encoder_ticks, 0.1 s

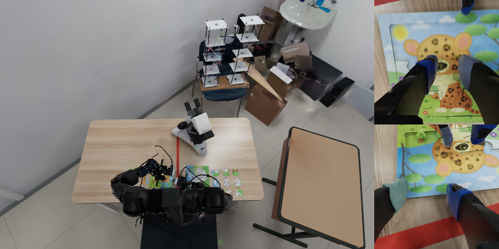R joints 11 24 -67 58 7 15 28, 179 41 15, 25 84 -49, 96 -28 1, 40. L joints -38 -35 73 76 -14 -44 27, 227 80 30, -6 -34 -94, -98 17 0, 21. Camera -155 -47 1329, 51 -1 -86, 0 -100 1
2179,2317,1290,2711,2129,2218,2362,40,1610,1646,2882,2914,1888,1546,2355,21

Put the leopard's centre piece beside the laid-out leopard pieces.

2172,2327,1282,2697,2123,2221,2330,40,1613,1647,2883,2908,1891,1550,2350,21
